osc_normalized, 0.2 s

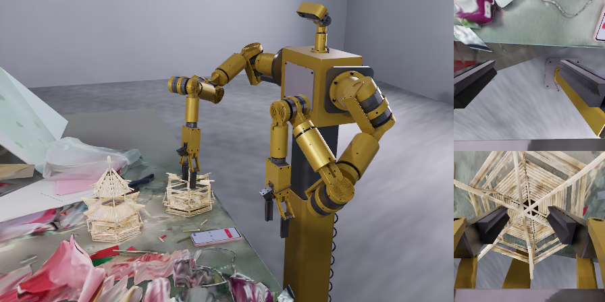R 476 -22 94, 10 9 -99, 13 -99 -8, 59. L 344 480 129, -2 -2 -100, 1 -100 2, 91. Camera 937 1679 869, -32 -88 -34, -94 34 0

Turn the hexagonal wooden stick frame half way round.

[0.001, -0.002, 0.002, 0.061, 0.056, -0.615, -0.32, 0.000, 0.000, 0.000, 0.000, 0.000, 0.000, -1.00]
